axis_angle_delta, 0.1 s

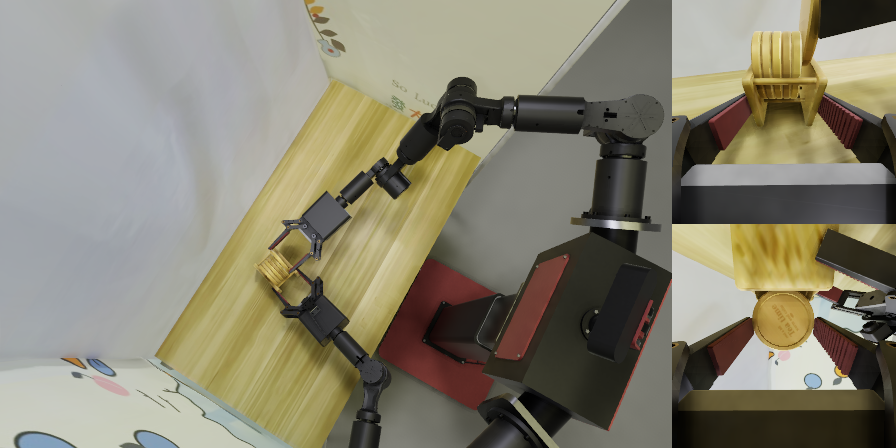R 570 145 112, 31 93 -22, -95 32 -1, 75. L 541 182 39, 89 -27 -38, -29 -96 0, 75. Camera 340 247 1478, 11 -19 -98, -87 -49 0

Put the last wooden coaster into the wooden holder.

right position: -0.1 -0.1 -1.1; rotation: -0.08 0.90 0.44 0.6; gripper: 6.9
left position: -0.1 -0.2 0.1; rotation: 0.36 -0.40 -0.85 0.6; gripper: 6.9
